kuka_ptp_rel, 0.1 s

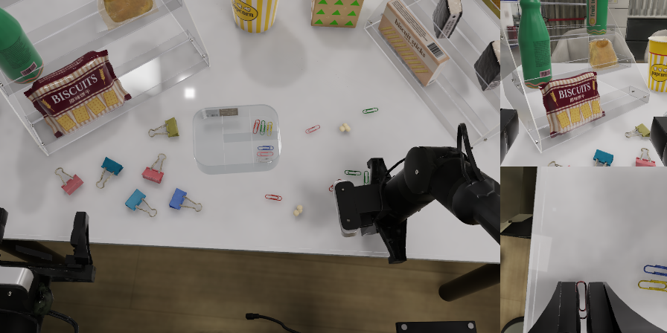R joints 15 94 -46 16 43 -89, 232 -177 31, -7 20 -98, 99 14 -4, 4. L joints -3 3 0 -1 7 0, 180 289 178, 100 -1 -3, -1 -100 -6, 90. Camera 7 6 850, 36 1 -93, 4 -100 0

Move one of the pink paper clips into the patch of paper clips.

R: PTP_REL {A1 0.05, A2 0.19, A3 -0.30, A4 -0.05, A5 0.11, A6 0.25}
R: GRIP(1.2)
